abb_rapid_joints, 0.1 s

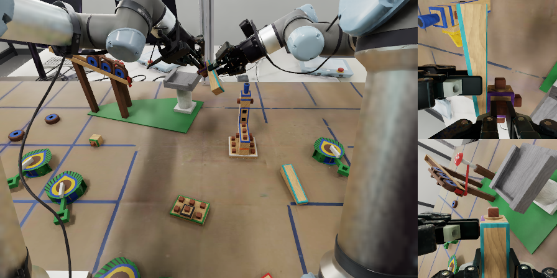R joints 88 -63 90 -119 -32 -22, 660 -35 240, 4 85 -53, 38 -50 -78, 31. L joints -100 -112 -93 -34 66 159, 675 13 256, 39 -50 -78, 4 85 -52, 13. Camera -67 -31 587, 74 2 -67, 2 -100 -1
T_ROB_R: MoveAbsJ [88.4,-62.8,90.1,-119.3,-32.0,-21.7], vmax, fine, tool0;
T_ROB_R: g_MoveTo 31.5;
T_ROB_L: MoveAbsJ [-100.2,-111.5,-93.2,-34.1,65.8,159.2], vmax, fine, tool0;
T_ROB_L: g_MoveTo 13.0;

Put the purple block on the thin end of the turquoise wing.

T_ROB_R: MoveAbsJ [88.5,-62.8,90.1,-119.3,-31.9,-21.7], vmax, fine, tool0;
T_ROB_R: g_MoveTo 0.3;
T_ROB_L: MoveAbsJ [-100.0,-111.3,-93.6,-34.0,65.7,159.5], vmax, fine, tool0;
T_ROB_L: g_MoveTo 0.2;
